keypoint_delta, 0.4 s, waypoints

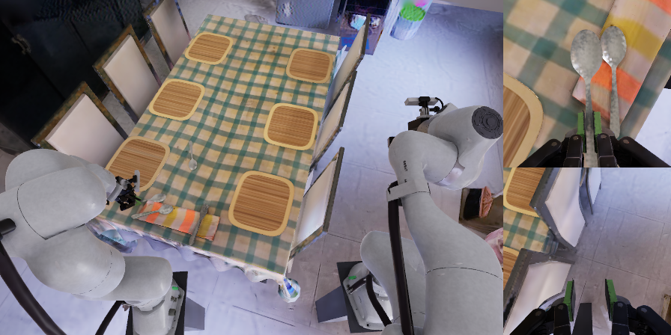R 455 745 530, -2 88 48, 100 0 5, 39. L -476 1065 481, 32 94 7, 22 0 -98, 11. Camera 1134, -1 86 51, 100 1 0

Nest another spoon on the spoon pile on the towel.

R501500499495499501504500501 L506495496499500512503500490
